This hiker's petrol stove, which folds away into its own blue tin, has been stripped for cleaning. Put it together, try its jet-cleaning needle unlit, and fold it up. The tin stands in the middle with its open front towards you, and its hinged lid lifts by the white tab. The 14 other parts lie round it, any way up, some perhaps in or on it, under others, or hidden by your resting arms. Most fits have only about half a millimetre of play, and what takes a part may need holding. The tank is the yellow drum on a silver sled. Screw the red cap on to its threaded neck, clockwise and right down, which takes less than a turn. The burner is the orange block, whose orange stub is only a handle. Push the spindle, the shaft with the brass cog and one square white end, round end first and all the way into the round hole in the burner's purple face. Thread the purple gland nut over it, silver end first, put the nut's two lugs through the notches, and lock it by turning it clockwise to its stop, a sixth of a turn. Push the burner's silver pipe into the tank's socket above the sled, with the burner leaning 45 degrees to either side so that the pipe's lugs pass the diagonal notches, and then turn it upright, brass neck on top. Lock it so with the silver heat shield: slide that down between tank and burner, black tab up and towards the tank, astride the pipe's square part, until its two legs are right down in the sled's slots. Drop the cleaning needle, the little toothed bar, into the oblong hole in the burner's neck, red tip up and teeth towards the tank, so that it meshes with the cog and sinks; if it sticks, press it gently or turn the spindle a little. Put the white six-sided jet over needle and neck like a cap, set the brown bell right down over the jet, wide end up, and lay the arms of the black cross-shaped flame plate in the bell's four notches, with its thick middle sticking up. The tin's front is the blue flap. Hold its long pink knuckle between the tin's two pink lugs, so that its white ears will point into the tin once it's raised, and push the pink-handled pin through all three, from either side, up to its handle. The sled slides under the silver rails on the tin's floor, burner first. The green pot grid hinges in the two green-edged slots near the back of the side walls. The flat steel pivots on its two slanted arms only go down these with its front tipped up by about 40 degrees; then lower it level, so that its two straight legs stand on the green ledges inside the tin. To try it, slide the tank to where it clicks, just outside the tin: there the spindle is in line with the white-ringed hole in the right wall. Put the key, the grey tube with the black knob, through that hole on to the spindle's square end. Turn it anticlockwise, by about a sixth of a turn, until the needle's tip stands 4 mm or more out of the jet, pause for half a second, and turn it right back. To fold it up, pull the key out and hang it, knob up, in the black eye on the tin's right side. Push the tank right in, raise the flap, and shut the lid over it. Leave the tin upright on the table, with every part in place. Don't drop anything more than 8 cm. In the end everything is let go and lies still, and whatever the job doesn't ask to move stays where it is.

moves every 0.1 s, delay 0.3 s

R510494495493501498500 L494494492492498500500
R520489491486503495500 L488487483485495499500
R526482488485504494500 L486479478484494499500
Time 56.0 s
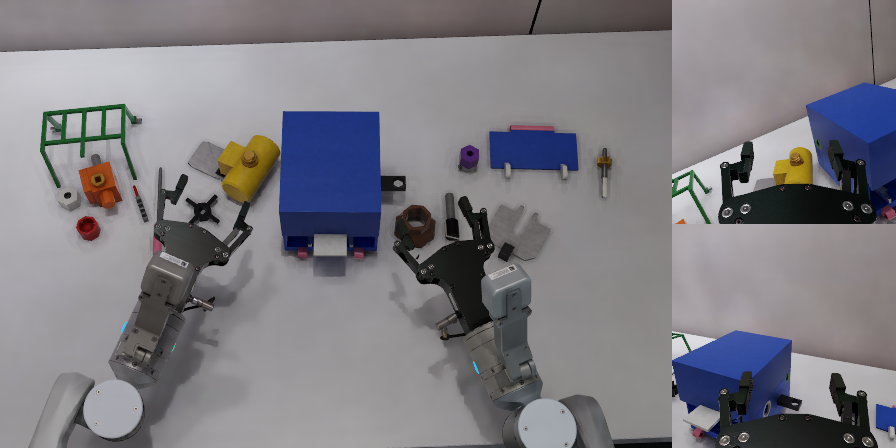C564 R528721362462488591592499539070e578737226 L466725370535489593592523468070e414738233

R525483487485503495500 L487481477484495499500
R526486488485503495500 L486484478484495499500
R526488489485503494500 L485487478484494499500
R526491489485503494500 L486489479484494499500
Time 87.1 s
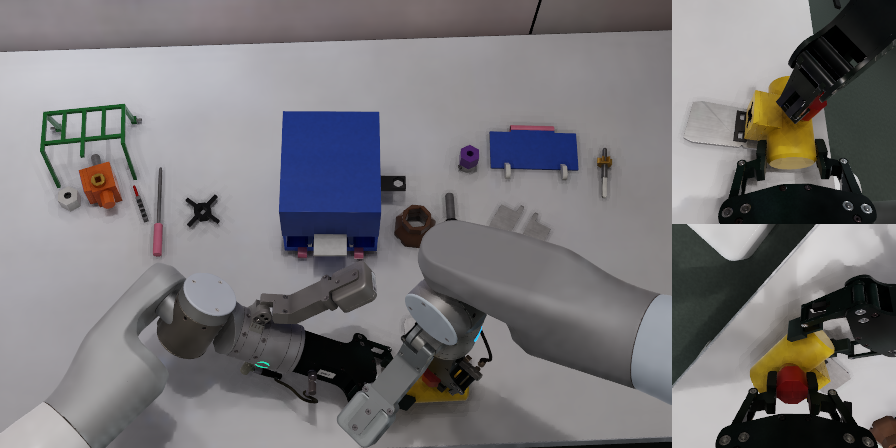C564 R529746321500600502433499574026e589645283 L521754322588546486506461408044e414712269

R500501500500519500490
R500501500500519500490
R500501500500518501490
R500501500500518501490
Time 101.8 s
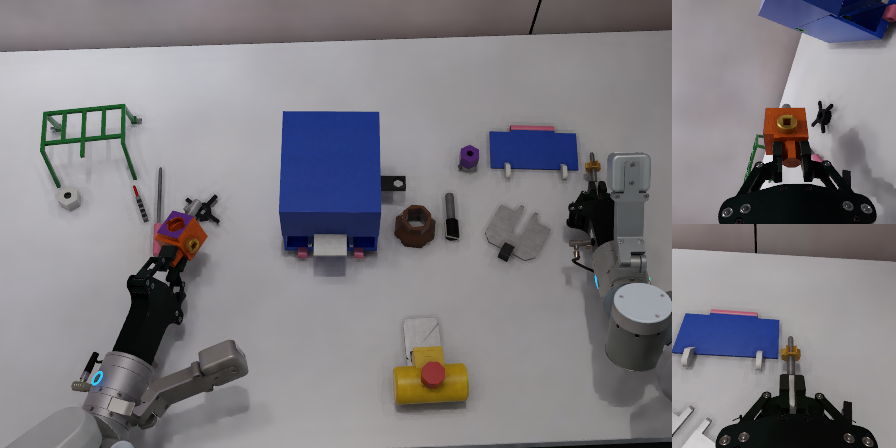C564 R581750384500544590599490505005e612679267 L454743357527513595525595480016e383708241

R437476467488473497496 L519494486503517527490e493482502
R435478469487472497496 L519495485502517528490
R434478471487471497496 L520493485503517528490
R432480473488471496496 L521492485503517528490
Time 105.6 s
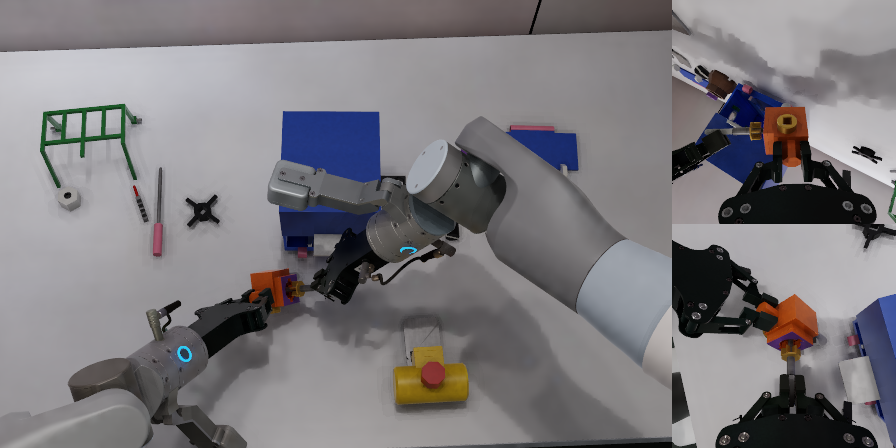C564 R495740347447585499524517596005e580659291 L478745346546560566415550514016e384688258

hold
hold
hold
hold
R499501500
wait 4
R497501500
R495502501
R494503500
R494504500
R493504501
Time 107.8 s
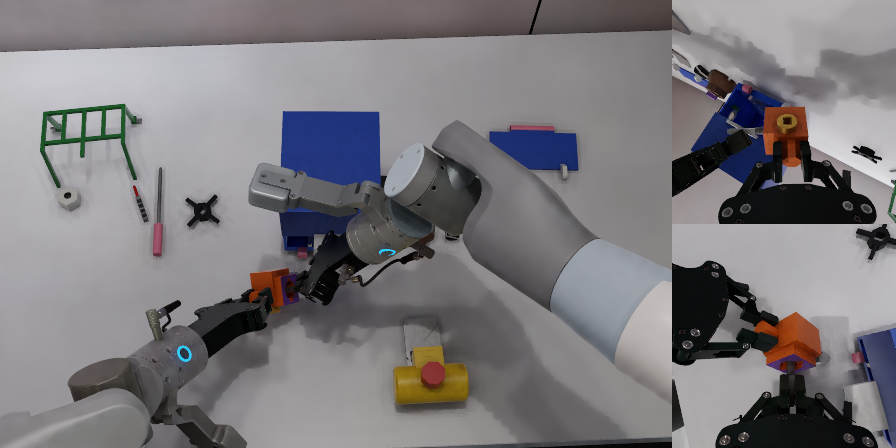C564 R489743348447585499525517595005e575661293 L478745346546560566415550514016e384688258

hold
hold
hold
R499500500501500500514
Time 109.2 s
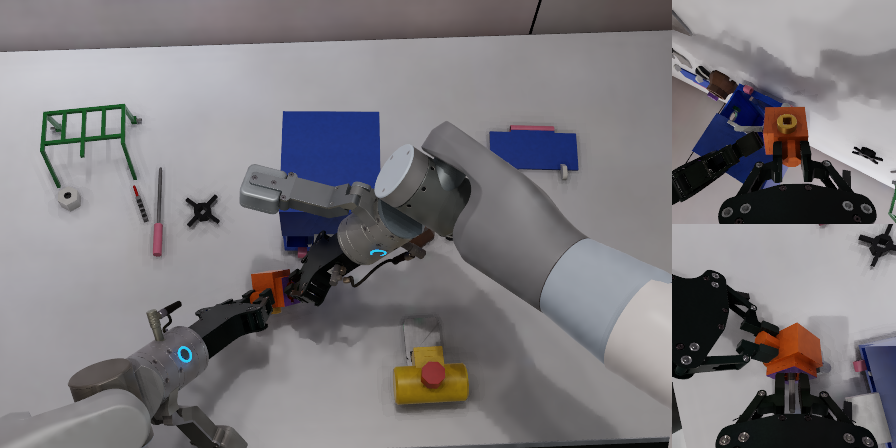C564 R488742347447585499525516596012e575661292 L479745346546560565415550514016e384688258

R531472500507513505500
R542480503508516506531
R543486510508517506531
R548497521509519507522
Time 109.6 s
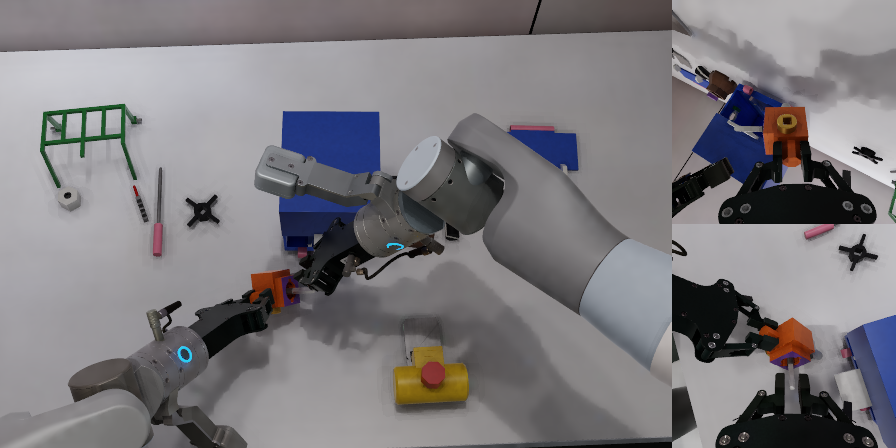C564 R495731348444582510534512593012e586658288 L479745346546560565415550514016e384688258

R550504529510520508506
R554512534510522508500
R553516537510522508500
R550521540509520507500
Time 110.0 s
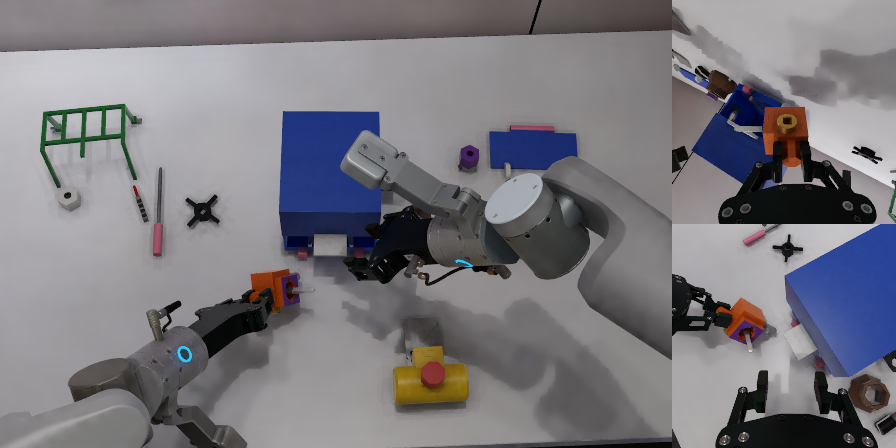C564 R513728357443573537557503582043e603660278 L479745346546560565415550514016e384688258

R548525542508519506500
R540528542506516505500
R533531540505514505500
R524529535504511504500
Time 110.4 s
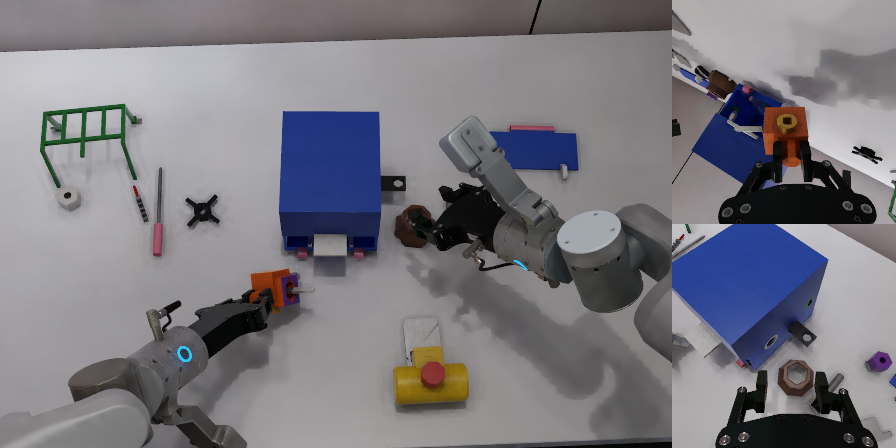C564 R533734374450560563578499563043e609668273 L479745346546560565415550514016e384688258

R520528530503509503500
R514521524503506502500
R511517519502505502500
R507511512501503501500
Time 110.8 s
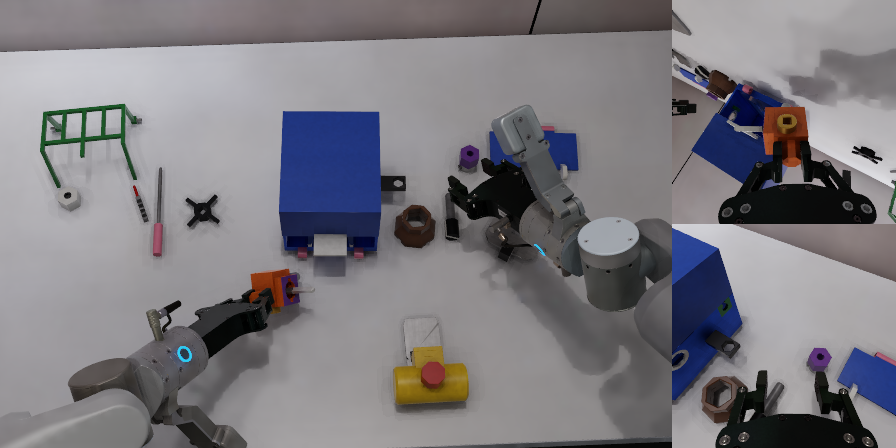C564 R544744389458552575587500549043e605675276 L479745346546560566415550514016e384688258

R504508508501502501500
R501503504
R500502501
hold
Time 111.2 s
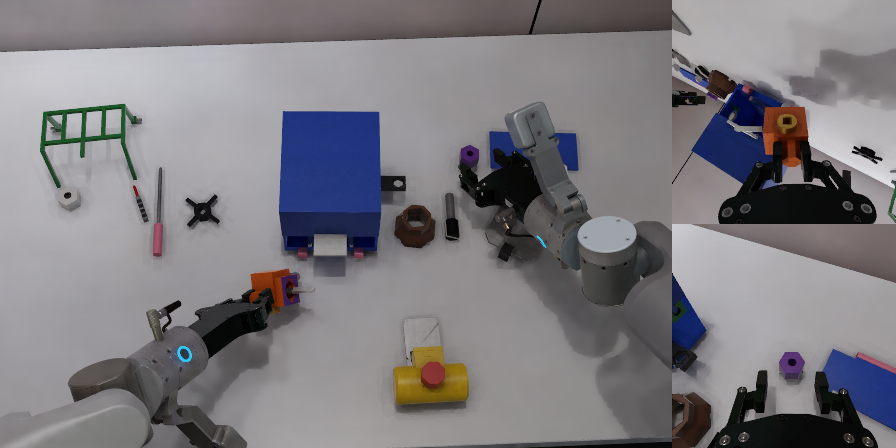C564 R548748395462549578590500544043e601679278 L479745346546560566415550514016e384688258

hold
R498500500499505500500
R497500500499511500500
R490499499500519501500
R488500498500525501500
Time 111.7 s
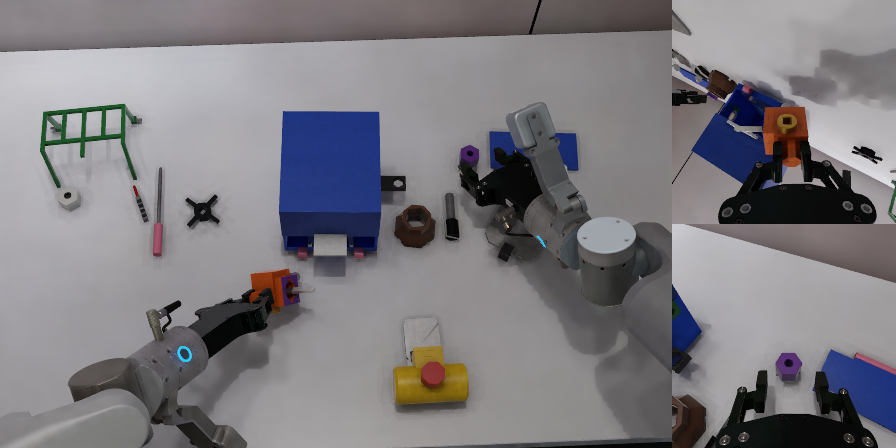C564 R549749396465549580591500541043e600681279 L479745346546560566415550514016e384688258

R484501496499523501500
R485501497499519501500
R489500499500513501500
R491501499500508501500
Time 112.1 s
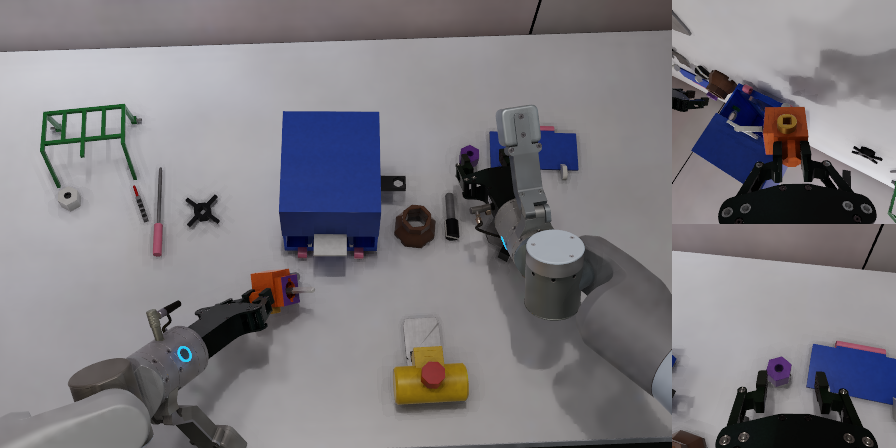C564 R547749396493550587600500509043e597682281 L479745346546560566415550514016e384688258

R497501500499504500500
hold
hold
hold
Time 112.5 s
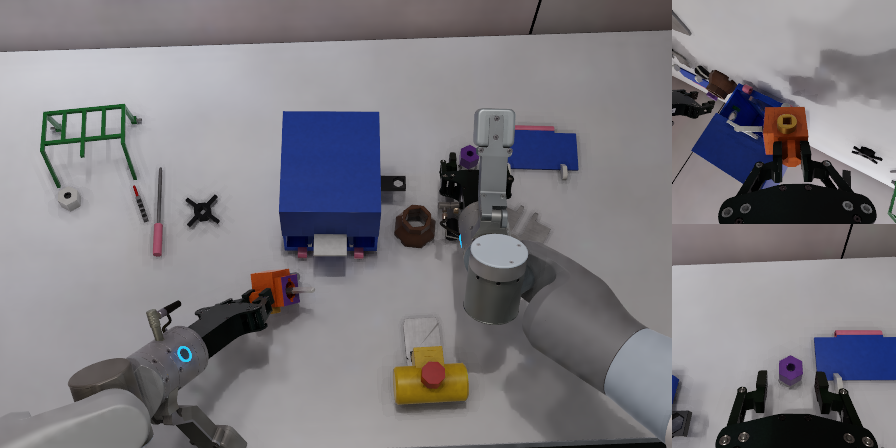C564 R544749395504550587600500495043e591685284 L479745346546560566415550514016e384688258

hold
R501503506501499500500
R502507510
R503509509
R501508506
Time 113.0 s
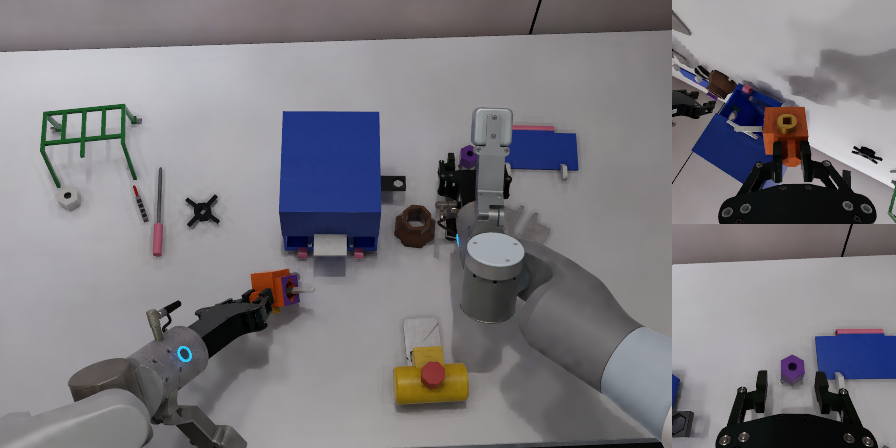C564 R544749396504550587600501495043e590685285 L479745346546560566415550514016e384688258

R500507505
R500507505
R500507505
R500506505
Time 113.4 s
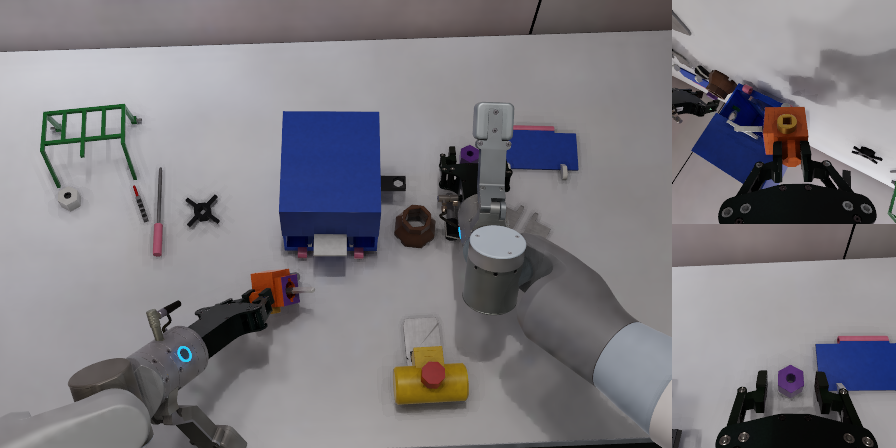C564 R545751400504549587600501495043e588686286 L479745346546560566415550514016e384688258

R500506505
R500505502500499500460
R499504500500499500460
R500502499500499500469
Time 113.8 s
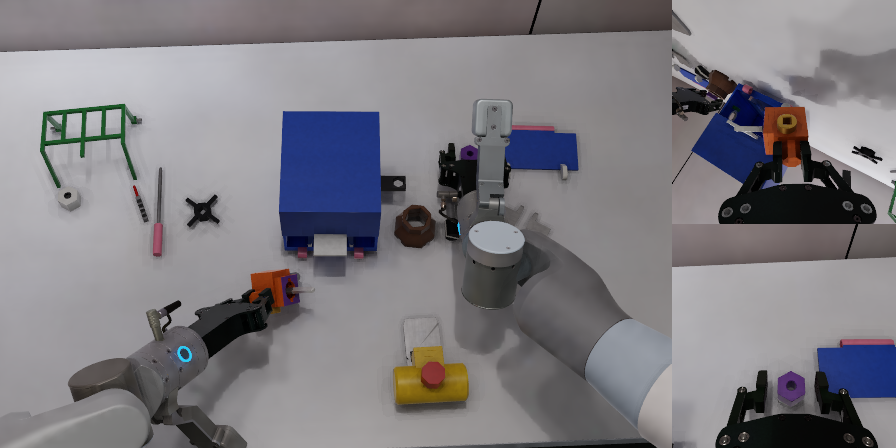C564 R545753402504549587600501495043e586687286 L479745346546560566415550514016e384688258

R501502499500499500478
R501502499500500499477
R500502499500500499477
R499502499
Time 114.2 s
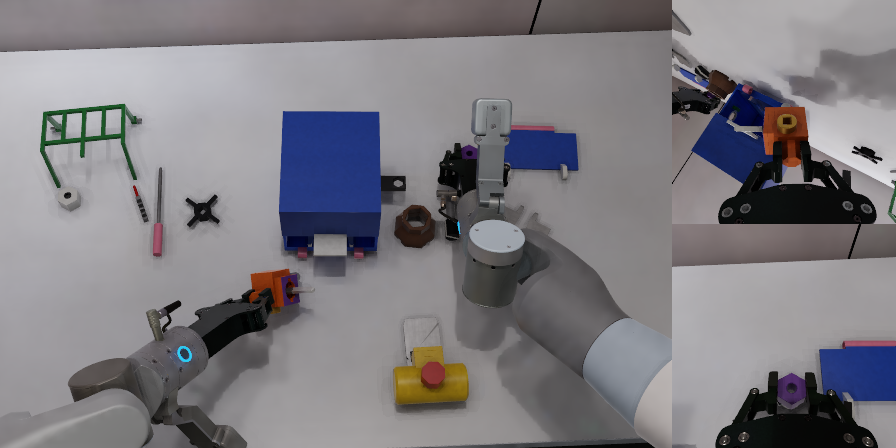C564 R545753402502549587600501497024e586688286 L479745346546560566415550514016e384688258

R499502499
hold
hold
hold
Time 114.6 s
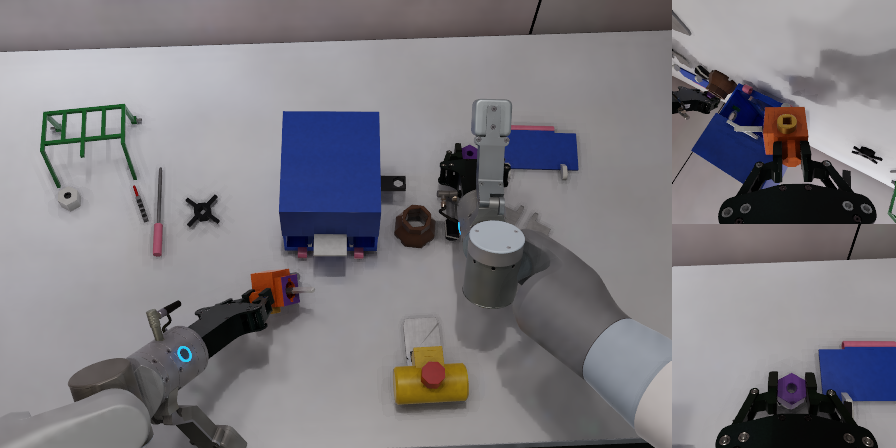C564 R545753402503549587600501496024e586687286 L479745346546560566415550514016e384688258

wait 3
R499495498 L502500500499500497490
R499489496499499500490 L504501499498499494490
R496480493500496501490 L506503499496499490490
R496471491501494502490 L508504499494499487490
R488469476501487503490 L510505499493498483490
R481469463501480504490 L512505499492498480490
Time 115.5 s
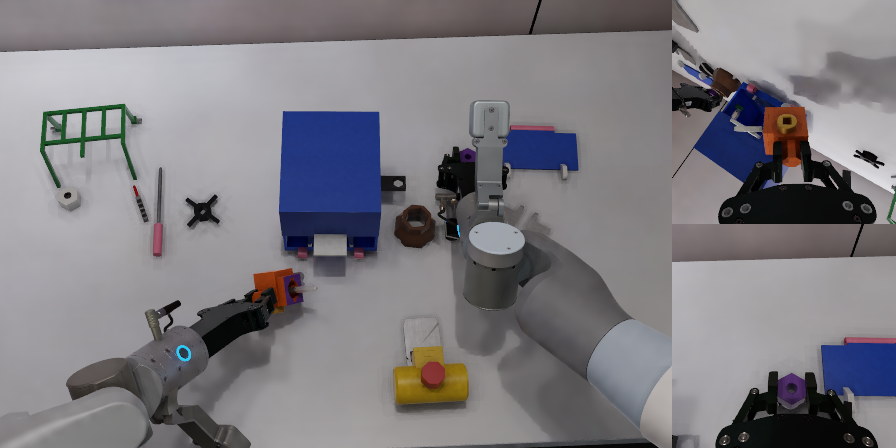C564 R544751400500550587600501499024e590685285 L480745346550558564419557512016e384690257

R477471454500475505490 L514507498490498477490
R475471453500472505490 L515508498489498474490
R474472457500471505490 L518509496488499473490
R473475460500472505490 L518510497487499473490
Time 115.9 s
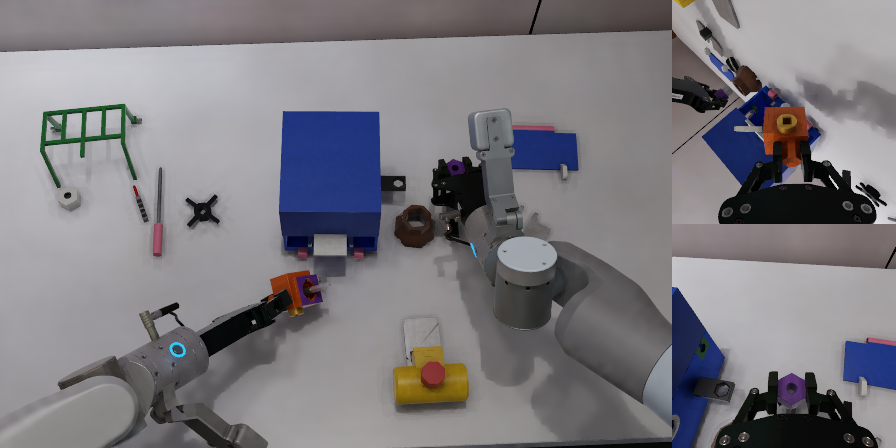C564 R535741386474550583596507526024e602679278 L486746346564548560439579502016e385694256

R476478467500475505490 L516508497489498475490
R478481471500477504490 L515508497490498478490
R479483475501477504490 L510507497494499487490
R478484477501477504490 L505504499497500494490
